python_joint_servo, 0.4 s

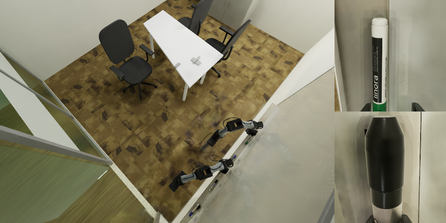R joints 63 127 94 -44 22 -27, 270 77 17, 43 1 -90, 90 -4 43, 16. L joints 54 96 65 -40 21 -41, 261 566 84, 47 3 -88, 88 2 47, 26. Camera -92 -374 1735, -27 29 -92, 72 69 0
right.servo_j([1.095, 2.224, 1.645, -0.775, 0.384, -0.479])
right.gripper.move(0.016)
left.servo_j([0.943, 1.670, 1.126, -0.700, 0.367, -0.714])
left.gripper.move(0.026)

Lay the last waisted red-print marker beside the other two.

right.servo_j([1.087, 2.252, 1.639, -0.789, 0.371, -0.476])
right.gripper.move(0.011)
left.servo_j([0.850, 1.637, 1.096, -0.714, 0.340, -0.787])
left.gripper.move(0.030)
